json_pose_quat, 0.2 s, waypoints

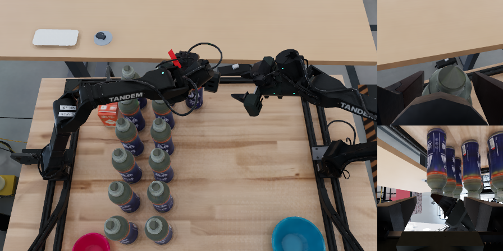R 204 -146 238, 36 77 -53, -90 43 1, 76. L 281 -7 219, 80 -24 -55, -28 -96 1, 48. Camera -293 4 1018, 42 1 -91, -1 -100 -1
{"right": {"position": [0.204, -0.146, 0.238], "rotation": [0.408, -0.464, 0.741, 0.264], "gripper": 0.076}, "left": {"position": [0.281, -0.007, 0.219], "rotation": [0.073, 0.873, -0.123, 0.466], "gripper": 0.048}}

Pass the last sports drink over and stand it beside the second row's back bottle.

{"right": {"gripper": 0.077}, "left": {"position": [0.274, -0.005, 0.223], "rotation": [0.068, 0.875, -0.127, 0.462], "gripper": 0.054}}
